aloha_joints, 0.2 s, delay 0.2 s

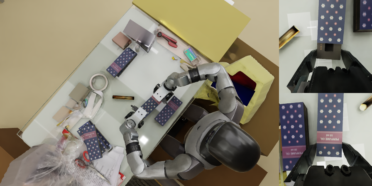R joints -54 -44 68 3 30 36 35, 249 -53 18, 3 47 -88, 100 -10 -2, 63. L joints -55 52 -69 17 -18 13 -53, 269 106 15, -5 -42 -91, -100 9 1, 61. Camera 239 115 1131, 9 -10 -99, -78 -63 -1
[-0.962, 0.908, -1.212, 0.301, -0.309, 0.221, -0.932, 0.75, -0.934, -0.764, 1.186, 0.047, 0.521, 0.620, 0.603, 0.77]

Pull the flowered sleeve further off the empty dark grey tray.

[-0.962, 0.907, -1.212, 0.301, -0.309, 0.219, -0.932, 0.63, -0.937, -0.763, 1.182, 0.045, 0.516, 0.632, 0.598, 0.69]
